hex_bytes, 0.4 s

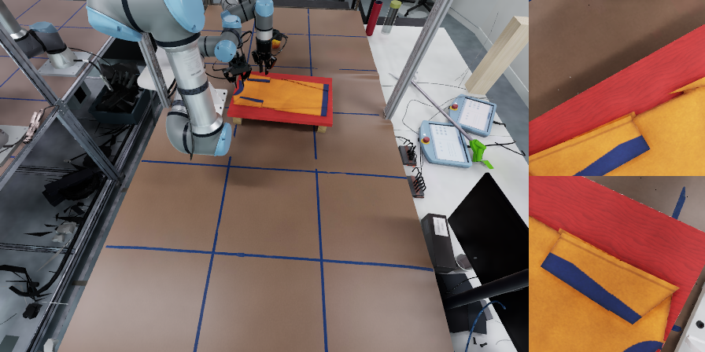R -120 830 1135, 3 100 6, -95 5 -29, 33. L 1 822 1237, 0 100 -3, 81 -2 -58, 33. Camera 979, 0 82 57, 100 0 0

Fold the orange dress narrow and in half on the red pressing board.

8788C782B7BC85C9B29FA7444EE85480682D66E9DD
